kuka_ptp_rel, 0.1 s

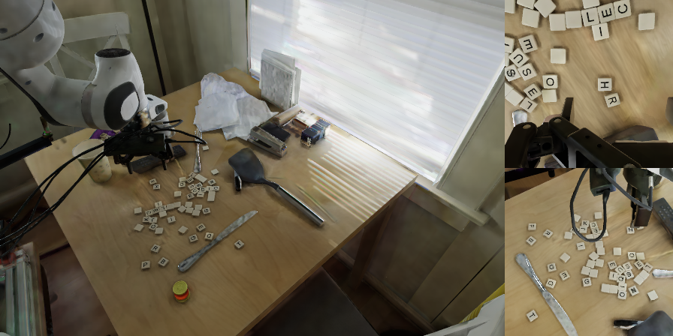R joints 21 26 17 -129 -16 153 -19, 406 344 81, -2 0 -100, -95 32 1, 88. Camera 352 -373 732, 33 63 -70, 88 -48 -1

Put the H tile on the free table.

PTP_REL {A1 0.04, A2 -0.06, A3 -0.04, A4 -0.02, A5 0.03, A6 0.01, A7 -0.03}
